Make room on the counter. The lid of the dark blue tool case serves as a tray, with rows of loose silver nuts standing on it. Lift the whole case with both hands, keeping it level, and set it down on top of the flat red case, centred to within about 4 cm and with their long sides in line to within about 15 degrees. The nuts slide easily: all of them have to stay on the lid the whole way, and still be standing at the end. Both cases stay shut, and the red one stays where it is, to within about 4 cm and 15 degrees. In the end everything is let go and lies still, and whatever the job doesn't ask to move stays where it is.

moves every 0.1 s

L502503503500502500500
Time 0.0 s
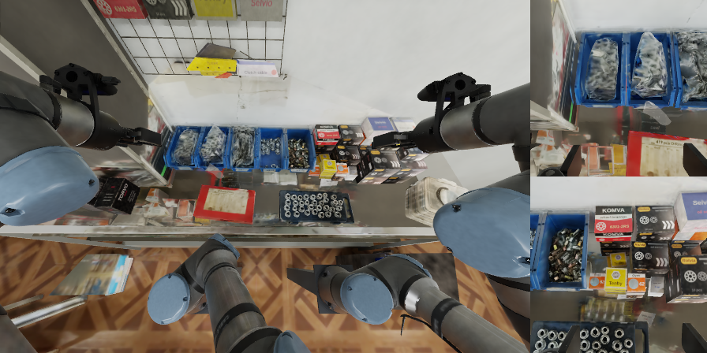C562 R589590324501588547600499500087 L421588323499588547600501501088

L509512510499508500500
L521527520498517501500
L538545532497527502500
L559565540495538502500
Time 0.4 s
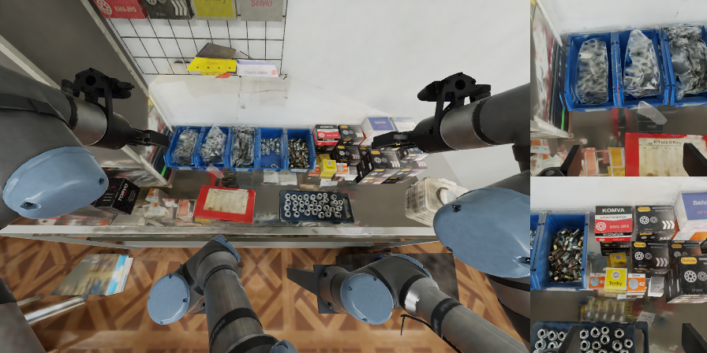C562 R589590324501588547600499500087 L425593327503589546599502489088

L582583544495548503500
L570570534496540502500
L588582528495546503500
L606593518495551503500
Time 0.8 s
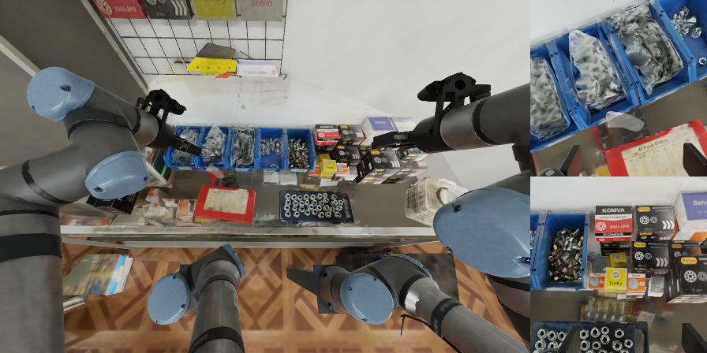C562 R589590324501588547600499500087 L441609336515591540591503459088

L588576511496541503500
L606588498496547503500
L580566494498535502500
L596578481497542502500
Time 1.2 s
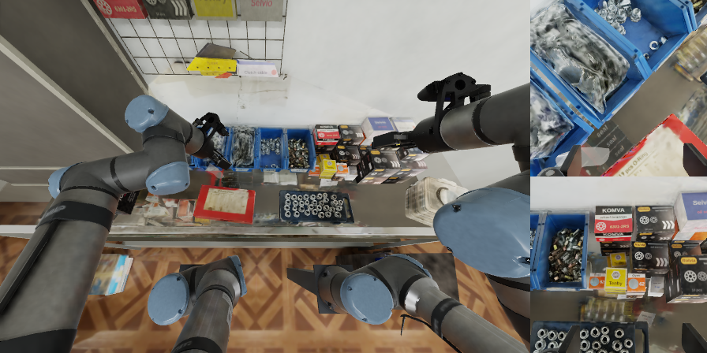C562 R589590324501588547600499500087 L464629339526592528569502428088

L608588465497547502500
L589573468498539502500
L595579453498543502500
L592578442498543502500
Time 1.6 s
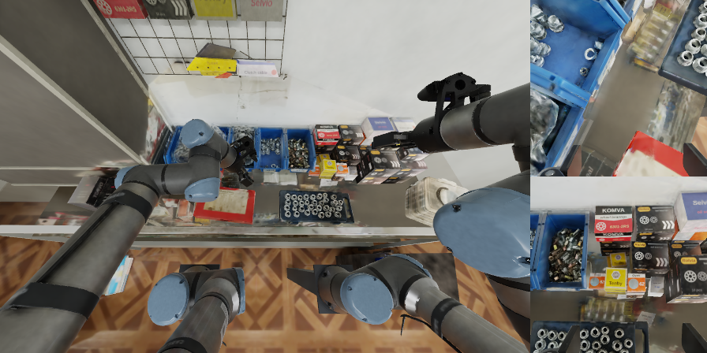C562 R589590324501588547600499500087 L489650331533593515537502407088

L571561451498534501500
L567559445498533501500
L556551448499529501500
L544542455499523501500
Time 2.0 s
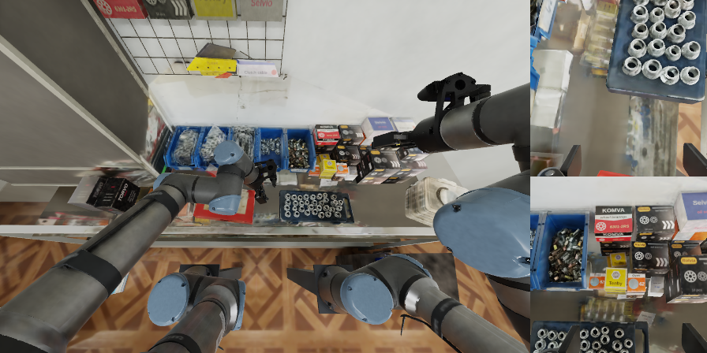C562 R589590324501588547600499500087 L506664319534594504510500400088

L530529467499516501500
L518518479500510500500
L509510489500505500500
L505505495
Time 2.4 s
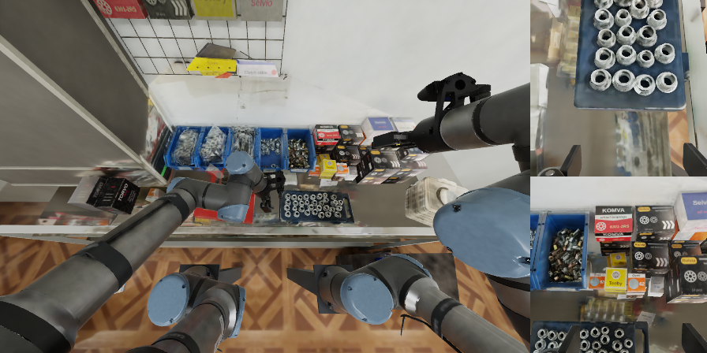C562 R589590324501588547600499500087 L512670313534594500499500400088

L503503498
L502501499
hold
hold
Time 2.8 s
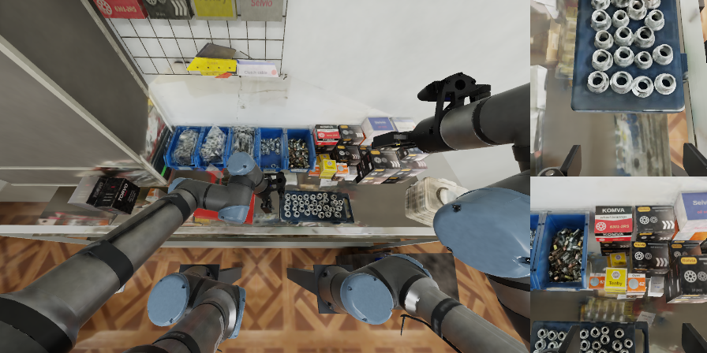C562 R589590324501588547600499500087 L512670312534594500498500400088

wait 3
R504519501497500500500
R516568500488500499500
R533634489476499501500
R531625489477499501500
R525600488482500501500
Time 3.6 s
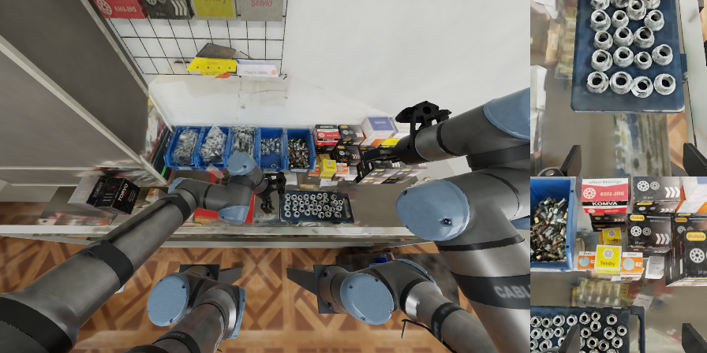C562 R594612324501594535600498501087 L512670312534594500498500400088

R534631466476500505500
R526601470482500505500
R534640442475501510500
R526610449481501509500
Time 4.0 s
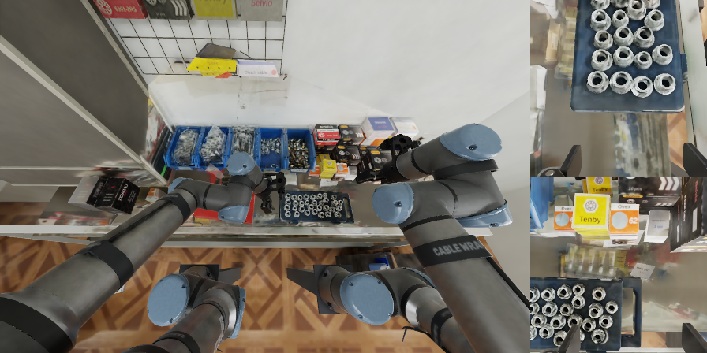C562 R600635318498598521600501501087 L512670312534594500498500400088

R524622430479502512500
R516589444485502510500
R511577446487502510500
R506551462491501507500
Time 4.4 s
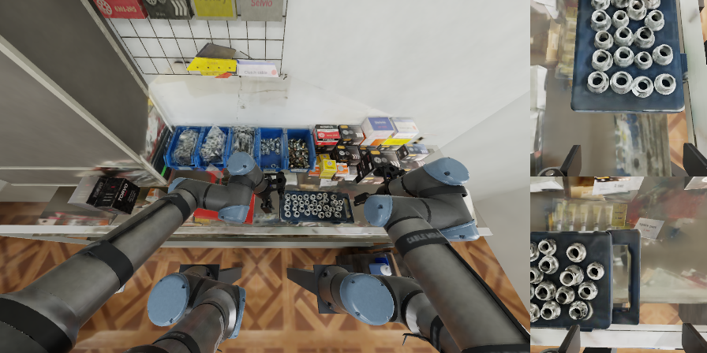C562 R606663302489599504599511498087 L512670312534594500498500400088

R503532475494501505500
R502517485497501503500
R501509492
R501504496
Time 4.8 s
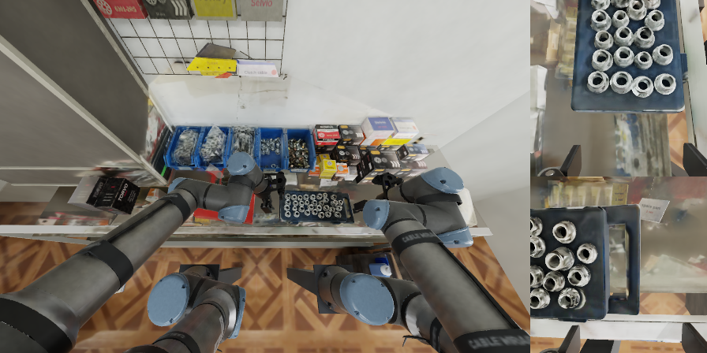C562 R607669298486599500599514497087 L512670312534594500498500400088

R500502498
hold
hold
hold
hold
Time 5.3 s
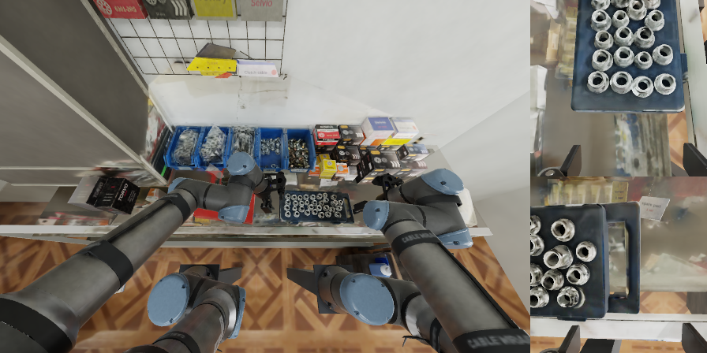C562 R607670297486599500599514497087 L512670312534594500498500400088

R500501506500499500460 L502502499500500500460
R500503511500499500460 L504504499500501500460
R500505516500499500460 L506506499500501500460
R500506520 L508508498
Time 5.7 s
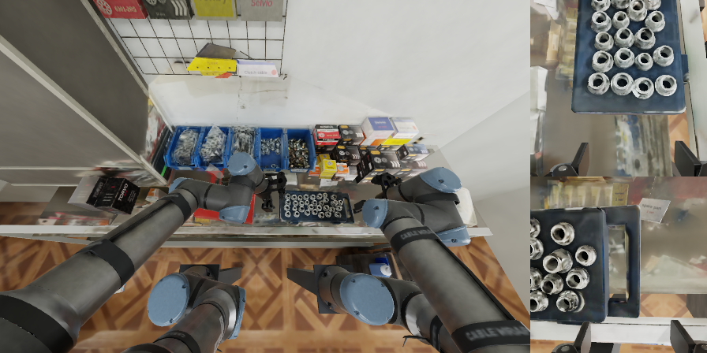C562 R607670299486599500599514497063 L513671312534594500498501400069

R499508521500499500461 L509510498499501500460
R499510521500499500476 L509512498499500500460
R499512520500499500485 L508513498499500500460
R499513519500500499485 L508515498500500500460
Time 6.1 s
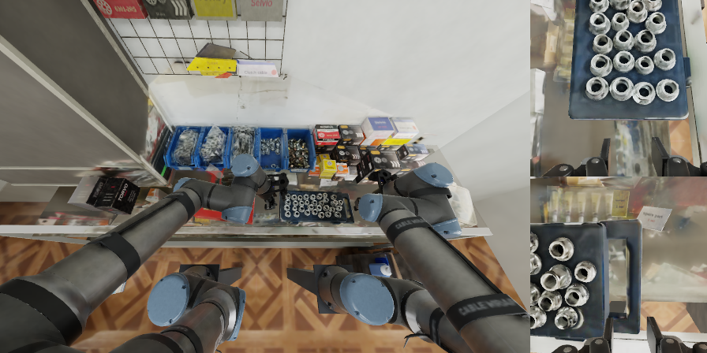C562 R606673304486599500599514498032 L515673312534594500498500400033

R500515517 L507517497500501500461
R500517515 L506518497500501500474
R500519513 L505519498500501501488
R500520511500499500500 L504519498499500501492
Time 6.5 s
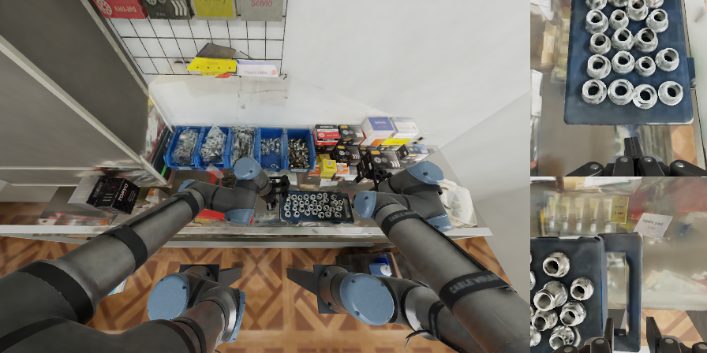C562 R606677307486599500599514498032 L517677312534594500497501400002

R500516507 L503516498
R500516505 L502515498
R500515504 L502515498
R500514503 L501514498
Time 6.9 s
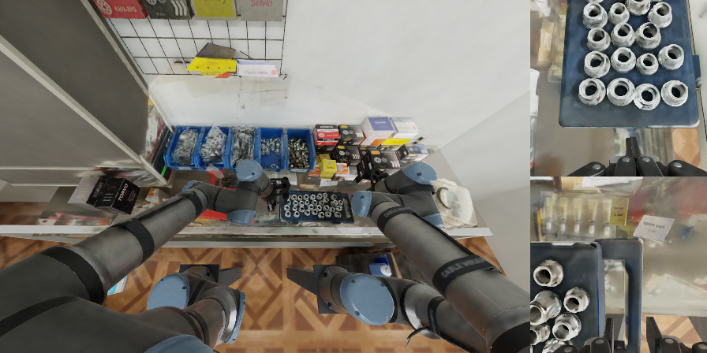C562 R606681309486599500599514498032 L517680312534594499498500400000

R500514502 L501514498
R500514502 L501513499
R500513501 L501512499
R500512501 L500511499
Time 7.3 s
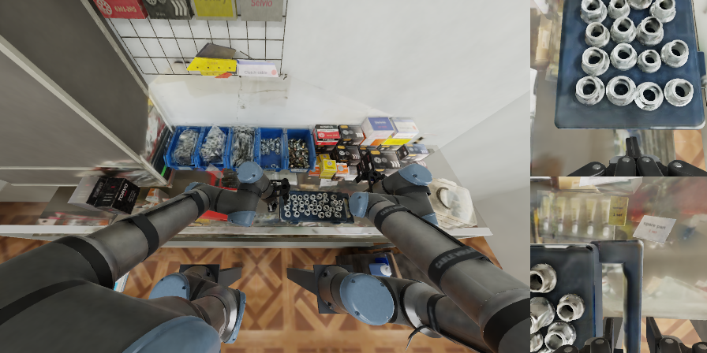C562 R606684309486599500599514498032 L518683312534594499498500400000

R500511501 L500510498
R500510501 L500510498
R500509501 L500509498
R500508500 L500509498
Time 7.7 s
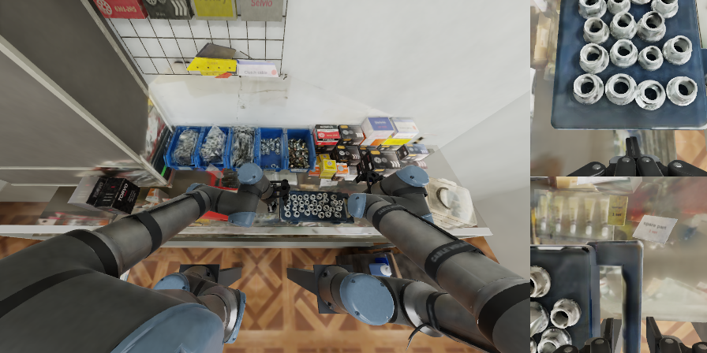C562 R606686310486599500599514498032 L518685312534594499498500400000

R500507500 L500508499
R500507500 L500507499
R500506500 L500506499
R500506500 L500506498
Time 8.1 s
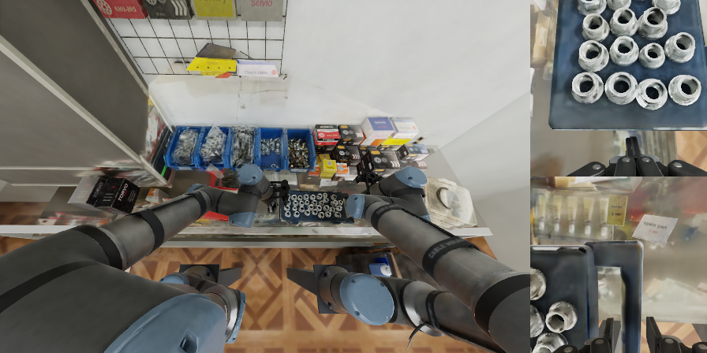C562 R606688310486599500599514498032 L518686312534594499498500400000

R500505500 L500506498
R500505500 L500506498
R500504500 L500505498
R500504500 L500505498
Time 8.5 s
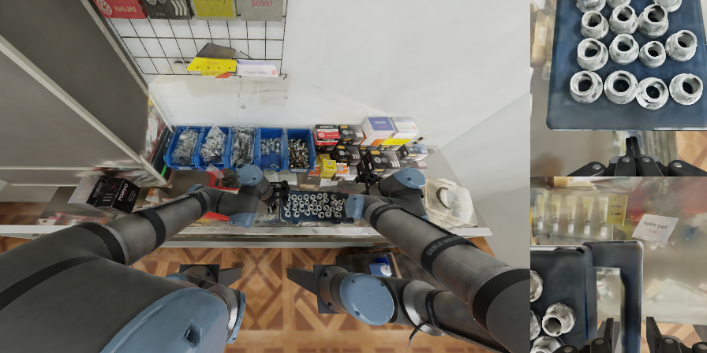C562 R606689310486599500599514498032 L518687312534594499498500400000

R500504500 L500505499
R500504500 L500505499
R500504500 L500505499
R500504500 L500505498
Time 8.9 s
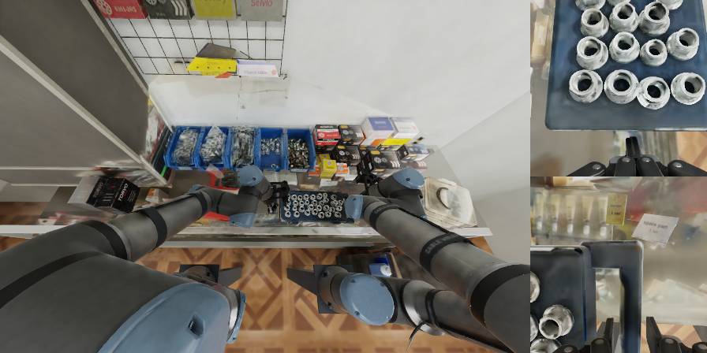C562 R606690310486599500599514498032 L518688312534594499498500400000

R500505500 L500505498
R500504500 L500505498
R500503501 L500504498
R500502501 L500503498
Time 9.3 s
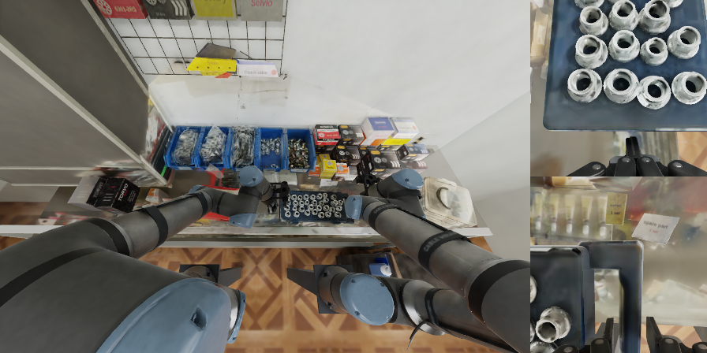C562 R606691310486599500599514498032 L518689312534594499498500400000

L500502499
L500502499
L500502499
hold
hold
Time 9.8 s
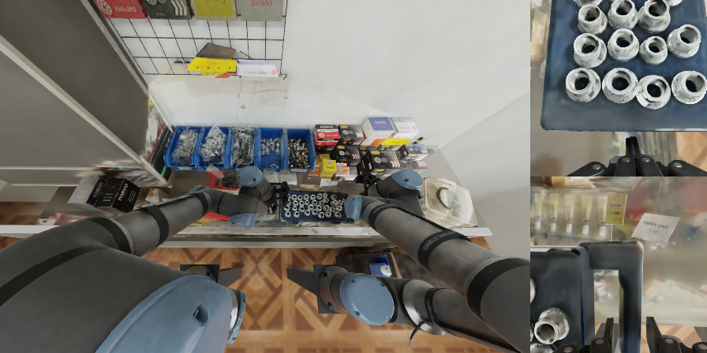C562 R606691310486599500599514498032 L518689312534594499498500400000

hold
hold
hold
R500500500500500500468 L501499500
R500500500500500500468
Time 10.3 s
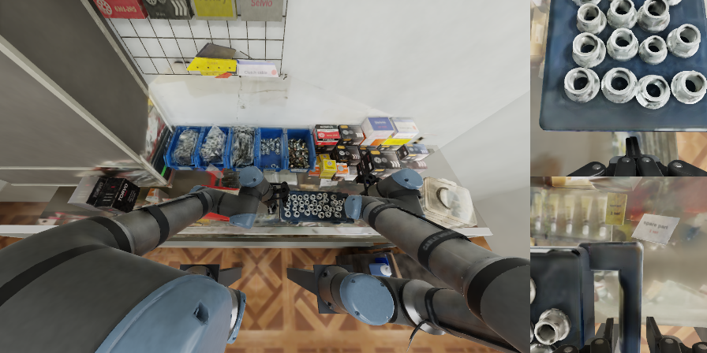C562 R606691310486599500599514498032 L518690311534594499497500400000

R500500499500500500468 L503499500
L504499500
R499500499500500500479 L505499500
R498500500500500500479 L505499501
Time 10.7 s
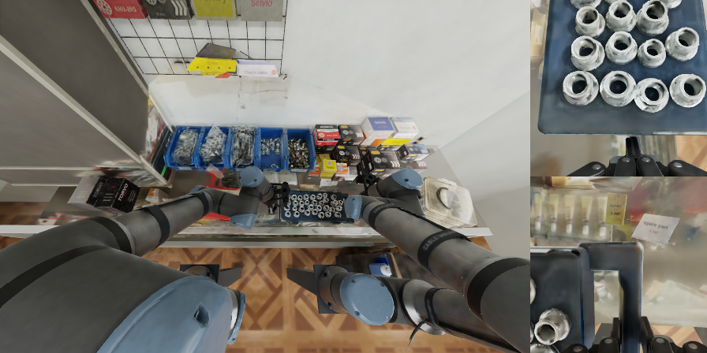C562 R606691310486599500599514498020 L519689311534594499498500400000

R497500500500500500479 L505500501
R496500500 L505500501
R496499500 L505497501
R496497500 L504494501
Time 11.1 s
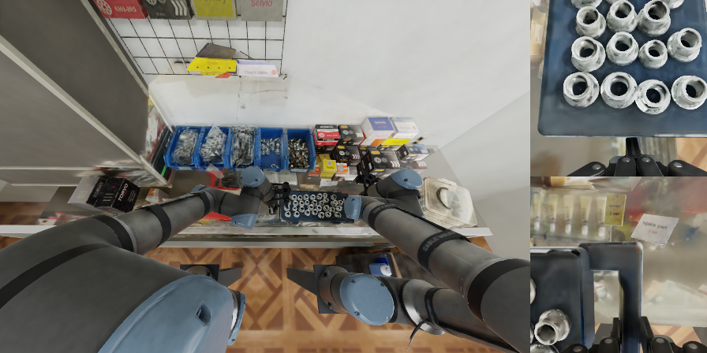C562 R606691310487599500599513498020 L519690311533594499498499400000

R496494499 L504490500
R496492500 L504487500
R496487500 L504482501
R496483501 L504478502
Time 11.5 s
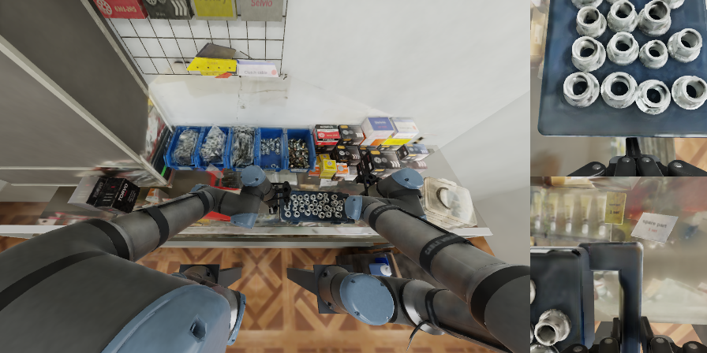C562 R606690309487599499599513498020 L519688311533595498498499400000

R496485502 L504481502
R496489502 L505485502
R496493502 L505490501
R497496502 L505493501
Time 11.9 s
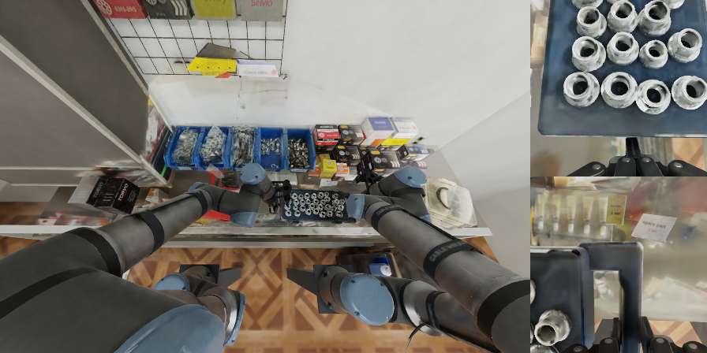C562 R606687309487599499599513498020 L519685311533595498498499400000

R497497502 L505495501
R497498501 L505496501
R497498501 L505496501
R496498501 L504496501
R496498501 L504496501
R496499501 L504496501
R496499502 L504496501
R496499502 L504496502
R496499502 L504496502
R496499502 L504496502
R496499502 L504496501
R496493502 L504491501
R496487501 L504485501
R495482501 L503479501
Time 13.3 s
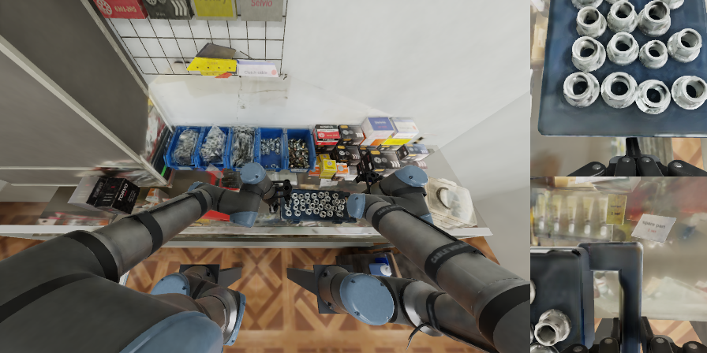C562 R606686309487599499599513498020 L519683311533595498498499400000

R494478501 L502476502
R491477502 L499475502
R488477502 L496474502
R484478502 L492476503
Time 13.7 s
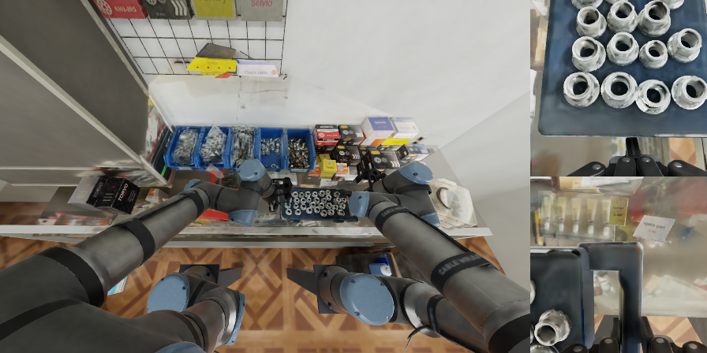C562 R605681309487599499599513498020 L518679311533595498498499400000

R481480502 L489478503
R478483502 L486481503501501498500
R476485502 L484483503
R474489501501501501490 L482487503
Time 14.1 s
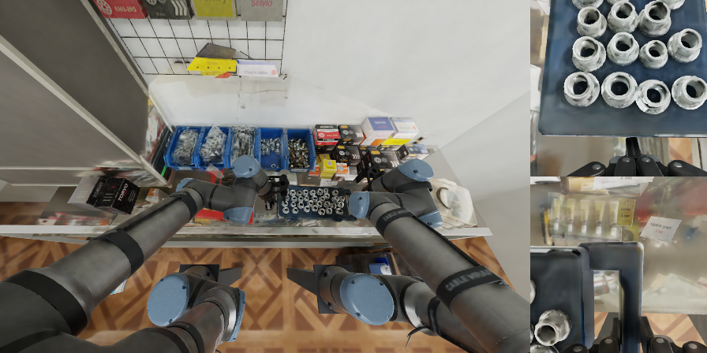C562 R602677309487599499599513498020 L514674312533594499498499400000

R472492501 L480491502
R471495501 L479494501
R471497501 L479496501
R471498501 L479497501
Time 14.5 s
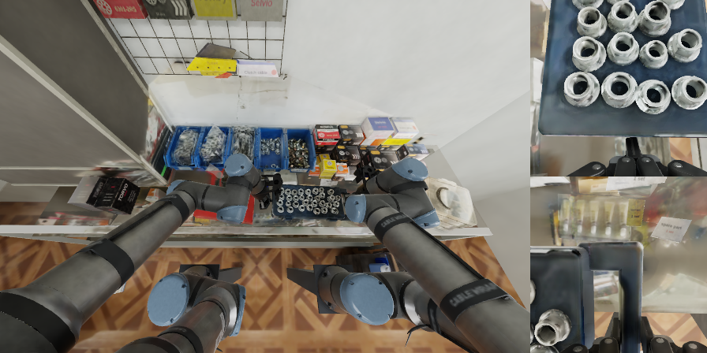C562 R597676309487599500599513497020 L509673312533594499497500400000

R471498501 L479497501500501499500
R471498501 L479497501
R470498501 L478498501
R470498501 L478498502
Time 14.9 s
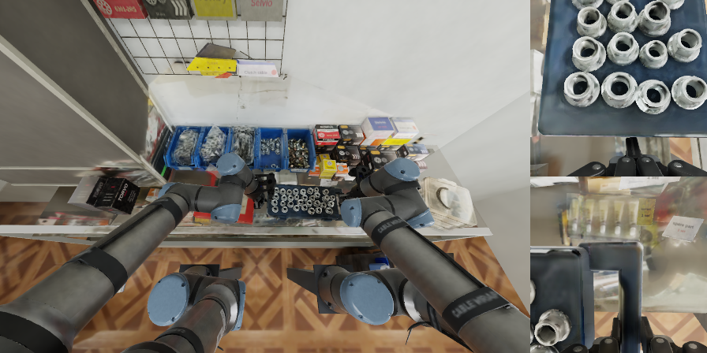C562 R590675309487599500599513497020 L503673312533594498497499400000

R471499501 L479498502
R471499501 L479498502500501498500
R471499501 L479498502
R471498501500501501490 L479498501
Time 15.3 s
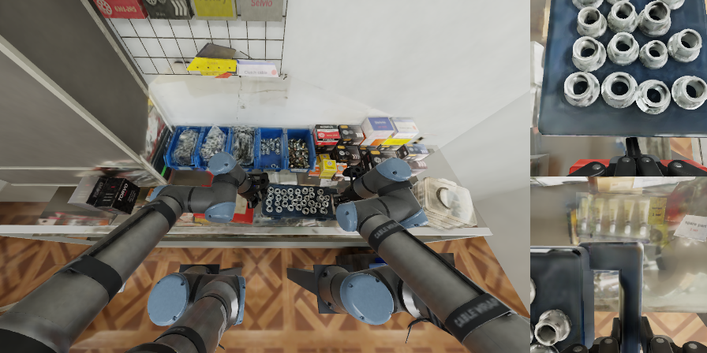C562 R584676309487599500599513497020 L497673313533594498496499400000

R471498501 L479498501
R471498501 L479498501
R471498502 L479498501501501499500
R470498502 L478498501
